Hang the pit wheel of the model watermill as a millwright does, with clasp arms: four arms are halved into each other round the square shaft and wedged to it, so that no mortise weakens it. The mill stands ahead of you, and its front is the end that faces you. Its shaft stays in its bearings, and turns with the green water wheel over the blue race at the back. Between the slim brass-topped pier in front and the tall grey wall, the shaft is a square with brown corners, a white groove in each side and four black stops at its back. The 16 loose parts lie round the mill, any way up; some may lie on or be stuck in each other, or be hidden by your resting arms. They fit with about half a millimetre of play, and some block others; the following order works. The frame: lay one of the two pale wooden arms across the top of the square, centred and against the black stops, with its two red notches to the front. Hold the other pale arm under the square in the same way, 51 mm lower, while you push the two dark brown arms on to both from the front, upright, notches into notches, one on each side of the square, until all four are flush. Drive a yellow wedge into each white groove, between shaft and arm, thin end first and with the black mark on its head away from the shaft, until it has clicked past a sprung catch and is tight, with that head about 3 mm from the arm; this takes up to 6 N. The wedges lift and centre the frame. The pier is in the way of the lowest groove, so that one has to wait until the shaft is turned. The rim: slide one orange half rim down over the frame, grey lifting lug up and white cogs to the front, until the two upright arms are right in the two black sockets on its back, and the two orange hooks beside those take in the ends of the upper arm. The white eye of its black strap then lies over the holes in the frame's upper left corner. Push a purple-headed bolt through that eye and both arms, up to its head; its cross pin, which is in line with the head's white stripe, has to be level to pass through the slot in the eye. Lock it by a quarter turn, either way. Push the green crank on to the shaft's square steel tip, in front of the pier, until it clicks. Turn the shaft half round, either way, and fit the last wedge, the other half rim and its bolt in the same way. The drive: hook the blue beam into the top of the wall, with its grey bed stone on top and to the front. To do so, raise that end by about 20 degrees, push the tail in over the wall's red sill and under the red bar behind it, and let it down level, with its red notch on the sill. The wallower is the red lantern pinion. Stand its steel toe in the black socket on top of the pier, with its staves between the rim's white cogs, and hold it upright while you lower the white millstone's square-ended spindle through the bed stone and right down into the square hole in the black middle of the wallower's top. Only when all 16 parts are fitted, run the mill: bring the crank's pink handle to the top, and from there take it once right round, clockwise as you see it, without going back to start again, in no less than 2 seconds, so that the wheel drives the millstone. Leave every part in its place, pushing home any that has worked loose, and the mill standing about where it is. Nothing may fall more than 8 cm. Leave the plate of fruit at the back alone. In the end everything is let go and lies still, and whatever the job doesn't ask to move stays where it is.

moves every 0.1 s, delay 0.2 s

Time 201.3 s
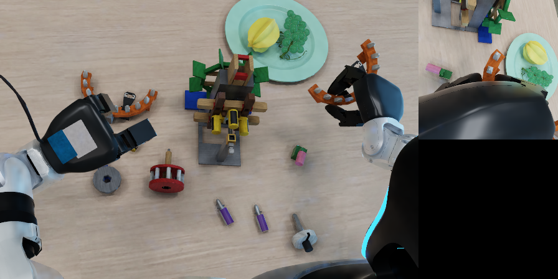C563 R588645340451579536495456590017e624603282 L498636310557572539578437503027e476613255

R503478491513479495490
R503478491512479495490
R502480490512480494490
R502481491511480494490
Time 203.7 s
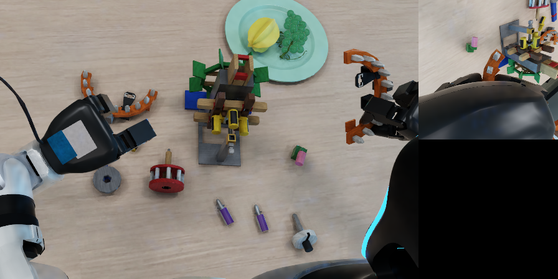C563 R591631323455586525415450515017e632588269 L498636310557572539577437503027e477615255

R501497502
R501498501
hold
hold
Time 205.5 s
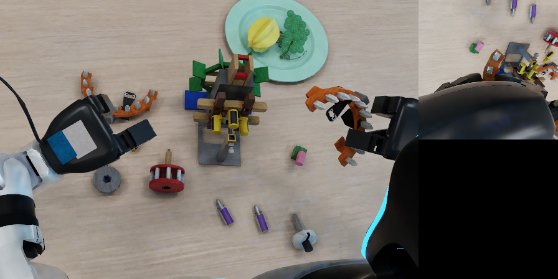C563 R584632313474592528406482472017e632586269 L498636310557572539577437503027e477615255

R480511486506484483490
R480512486507485483490
R479513487507485483490
R478513488507484482490 L504500500492500503494
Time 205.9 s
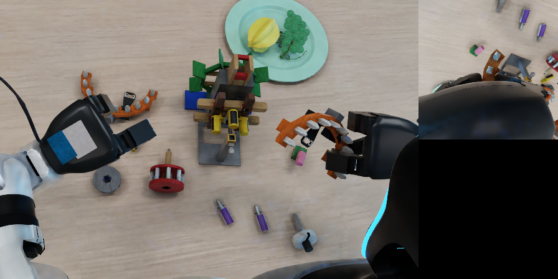C563 R577635308486594532411502455017e631587272 L498636310557572539577437503027e477614255

R479513488507485482490 L509500499485500505494
R480514489507485481490 L519495498480500506500e502504501
R480515489507486481490 L526492499479500506500e503505500
R481516490507486481490 L535488498480501505500
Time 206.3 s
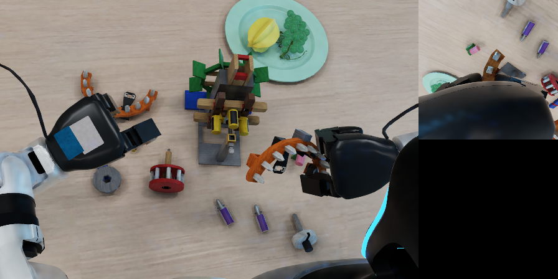C563 R569639304499592539423524441017e627591279 L501638310552581527581444515026e477615255

R483517491507487481490 L539487497479500505500
R484516493507487481490 L543487497479500504500
R486515494507488481490 L544487498479500504500
R492510496505492487490 L532491498485500502500
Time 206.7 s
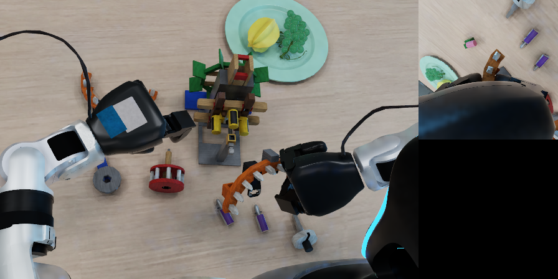C563 R562644301510587548441544432017e620595288 L513635310545589505585456527026e478615256

R494509497505492486490 L531494497484499503500
R494509498506490485490 L532495497481499504500
R494507498504491488490 L526495498486499503500
R501504500502497493490 L523501495485499503500
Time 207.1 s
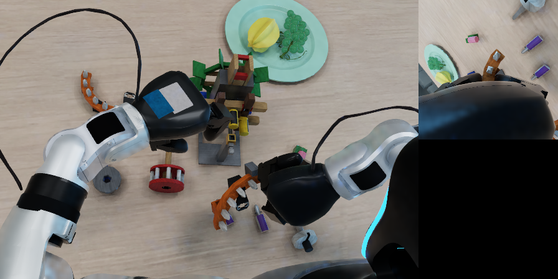C563 R558647300518580557459559430017e611596294 L526631311541590485587467537026e478614260

R502502500501499497490e498504501 L522504495485499504500
R499500499e498504500 L523501496486500504500
R498499500 L516506494488500504500
R498499501 L512508494491500503500
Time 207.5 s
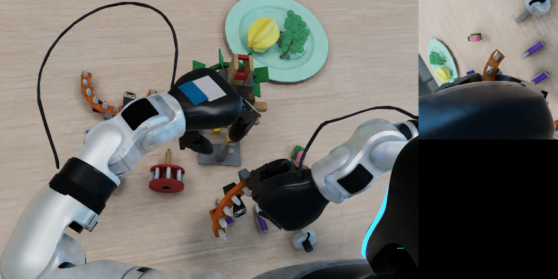C563 R558649299521579557462560430017e608597296 L533632310537588472588476542026e480615264

L509508494493500502500
L508505496495500501500
L507504497496500501500
L507504497496500501500
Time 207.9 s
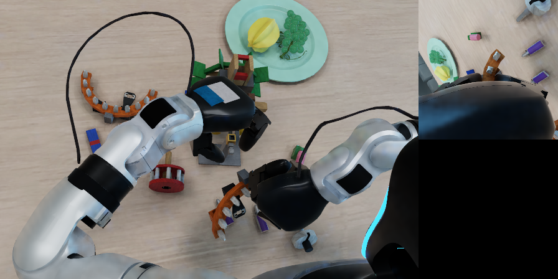C563 R558648299520579558463561430017e608598296 L536635308535586462588483544026e482617267

L507504497496501502500
L507504497496501502500
L505501499
L503500500
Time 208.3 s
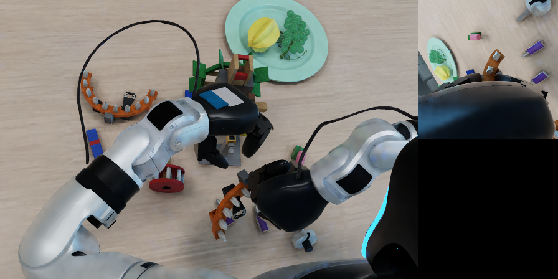C563 R558648300520579558463561430017e608598296 L538637306534584457588487545026e483617267

L502498501
L502498501
L502498501
L502498501
L501498501
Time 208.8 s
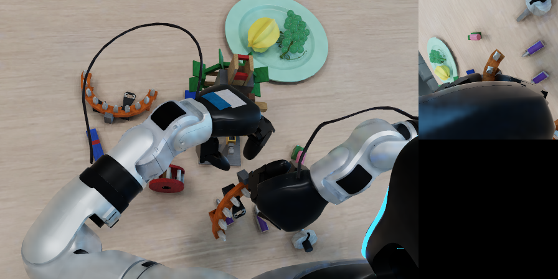C563 R558648300520579558463561430017e608598296 L538638306533583456588488545026e484618268

hold
hold
hold
hold
